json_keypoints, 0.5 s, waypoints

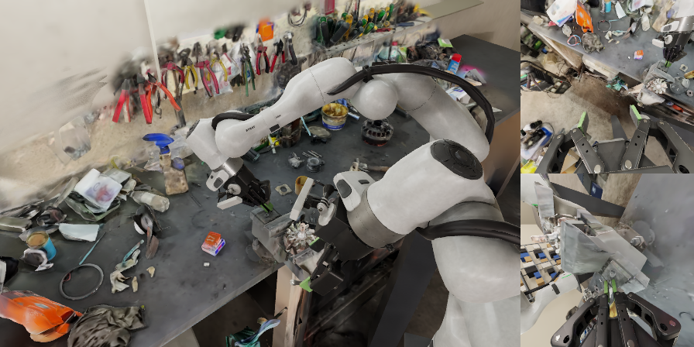R 521 -45 123, -66 -3 -75, 75 3 -66, 10. L 346 356 397, 48 -2 -88, -2 -100 2, 88. Camera 324 808 997, 20 -74 -64, -96 -27 1
{"right": {"points": [600.6, -41.6, 213.3, 510.1, -45.3, 133.2, 532.4, -44.4, 113.5]}, "left": {"points": [288.8, 358.6, 502.7, 345.2, 302.0, 398.2, 347.5, 409.5, 396.6]}}

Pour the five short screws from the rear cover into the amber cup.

{"right": {"points": [612.0, -40.7, 221.3, 521.7, -44.3, 141.0, 544.0, -43.4, 121.4]}}
